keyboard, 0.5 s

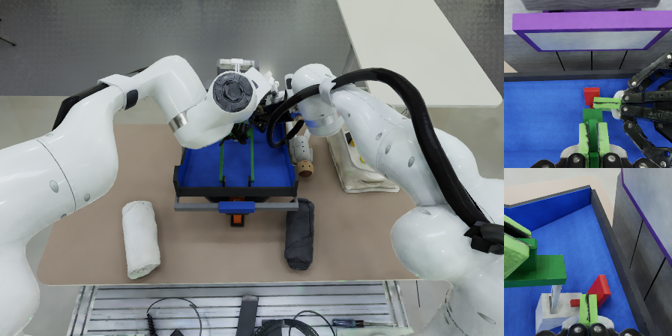R -9 701 642, -85 50 15, 18 1 98, 0. L -25 625 600, -1 78 62, 100 0 1, 9. Camera 897, 2 83 55, 100 -3 0

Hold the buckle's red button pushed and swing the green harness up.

R> d45 r26 s17 L> r28 s5 i1 x9
